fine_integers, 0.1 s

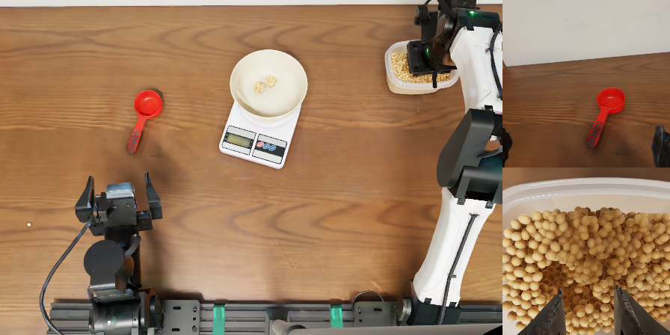R 537 -325 85, 29 -6 -95, 6 -99 8, 28. L 238 289 177, 98 18 -13, 15 -97 -17, 90. Camera 22 43 905, 32 1 -95, 1 -100 -1
53712,-32510,8496,30327,1089,4506,2816,23786,28947,17747,-22036,-72,-18993,8960

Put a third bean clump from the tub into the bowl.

53751,-32515,8507,30320,1089,4530,2814,23787,28944,17750,-22029,-70,-19007,8960
